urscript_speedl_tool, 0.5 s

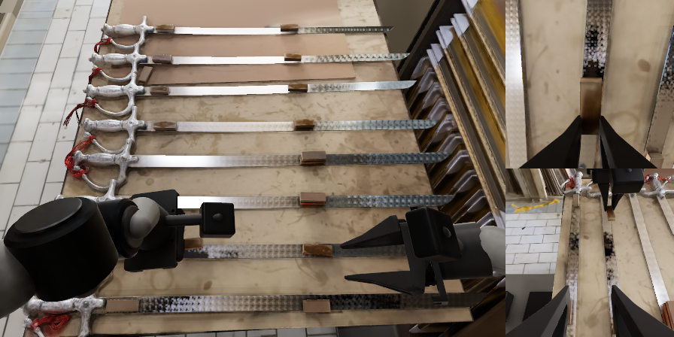R 124 399 75, -88 47 0, 0 0 100, 35. L -116 491 118, 15 99 1, 8 0 -100, 15. Camera 552, 0 89 45, 100 0 0

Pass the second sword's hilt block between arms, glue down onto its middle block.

speedl(in_tool([0.062, -0.001, 0.089, 0.01, 0.75, -0.01]), a=5) # right
rq_move(154) # right
speedl(in_tool([0.120, 0.055, -0.046, -0.10, 1.62, 0.07]), a=5) # left
rq_move(232) # left
